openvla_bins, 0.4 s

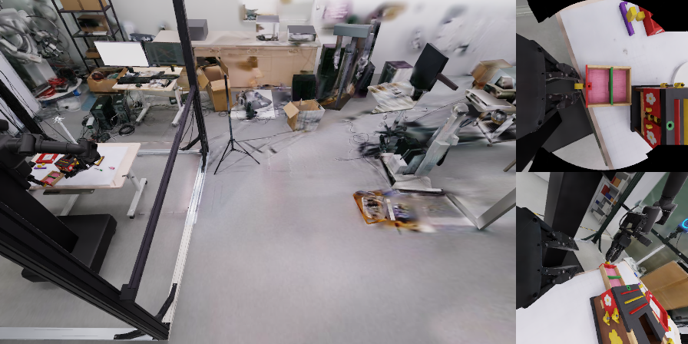R -1616 38 2120, -82 55 15, 7 -17 98, 40. L -1881 103 2153, 8 45 89, 95 23 -20, 31. Camera 1713, 0 -67 -74

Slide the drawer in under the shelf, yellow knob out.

128 128 128 128 128 128 97 130 133 140 128 128 128 75
